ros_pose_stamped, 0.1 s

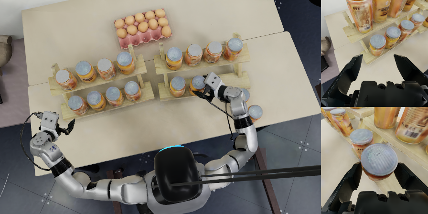R 359 -169 116, 54 66 -52, 77 -63 -1, 64. L 302 361 172, 69 -38 -62, -48 -88 1, 74. Camera 12 48 1270, 24 -4 -97, -17 -99 0
right_pose: {position: {x: 0.3587, y: -0.1686, z: 0.1163}, orientation: {x: -0.789, y: -0.370, z: -0.441, w: 0.214}}
right_gripper: {position: 0.0635}
left_pose: {position: {x: 0.3018, y: 0.3606, z: 0.1724}, orientation: {x: 0.872, y: -0.222, z: 0.422, w: 0.111}}
left_gripper: {position: 0.0738}

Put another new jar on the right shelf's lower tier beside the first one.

right_pose: {position: {x: 0.3713, y: -0.1677, z: 0.1149}, orientation: {x: -0.789, y: -0.374, z: -0.440, w: 0.209}}
right_gripper: {position: 0.0220}
left_pose: {position: {x: 0.3018, y: 0.3606, z: 0.1724}, orientation: {x: 0.872, y: -0.223, z: 0.421, w: 0.112}}
left_gripper: {position: 0.0741}
